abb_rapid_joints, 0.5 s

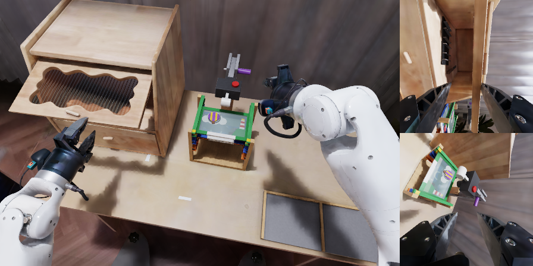R joints -33 -36 52 -105 -19 10 67, 565 -176 366, 68 35 -64, 57 29 77, 40. L joints 117 -79 -113 -133 -115 15 25, 434 285 288, 99 -10 -7, 7 -1 100, 55. Camera 84 -72 861, 55 9 -83, 15 -99 0
T_ROB_R: MoveAbsJ [-33.0,-35.7,51.9,-104.8,-19.0,10.0,66.6], vmax, fine, tool0;
T_ROB_R: g_MoveTo 39.8;
T_ROB_L: MoveAbsJ [116.7,-79.2,-112.5,-133.2,-115.3,14.6,24.5], vmax, fine, tool0;
T_ROB_L: g_MoveTo 55.0;

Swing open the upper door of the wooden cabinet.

T_ROB_R: g_MoveTo 40.0;
T_ROB_L: MoveAbsJ [105.6,-74.5,-104.6,-120.1,-112.7,10.8,38.7], vmax, fine, tool0;
